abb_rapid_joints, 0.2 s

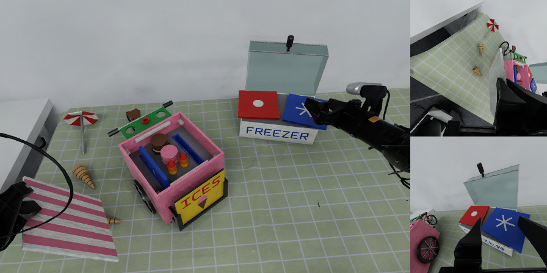R joints -8 115 -57 -45 -48 45, 515 -262 147, 87 43 -23, 34 -87 -35, 77. L joints 15 38 -34 -17 49 -29, 206 305 225, 69 -3 -72, 51 -68 53, 5. Camera 17 9 606, 66 3 -75, 0 -100 -5
T_ROB_R: MoveAbsJ [-7.9,115.0,-57.1,-45.1,-48.4,45.0], vmax, fine, tool0;
T_ROB_R: g_MoveTo 77.2;
T_ROB_L: MoveAbsJ [15.4,37.9,-34.1,-16.5,48.6,-28.6], vmax, fine, tool0;
T_ROB_L: g_MoveTo 4.9;

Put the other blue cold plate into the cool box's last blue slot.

T_ROB_R: MoveAbsJ [-10.7,116.8,-57.5,-46.9,-50.1,57.0], vmax, fine, tool0;
T_ROB_R: g_MoveTo 78.2;
T_ROB_L: g_MoveTo 0.0;
